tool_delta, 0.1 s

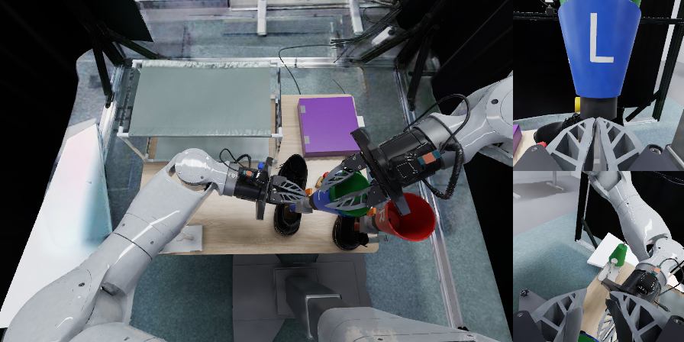R 128 402 92, -79 52 -33, -48 -19 85, 25. L 106 553 124, 96 21 -18, -18 -1 -98, 0. Camera 792, 0 95 32, 100 0 0

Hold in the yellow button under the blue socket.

R503500505501499499501 L500500500
